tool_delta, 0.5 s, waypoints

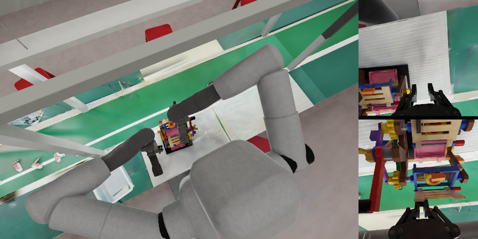R -18 823 268, -9 96 26, -95 0 -33, 8. L -121 879 76, 5 99 -13, -95 1 -32, 24. Camera 1014, 0 96 29, 100 0 0

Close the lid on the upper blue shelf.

R528500510500481500497 L500500500500500500499
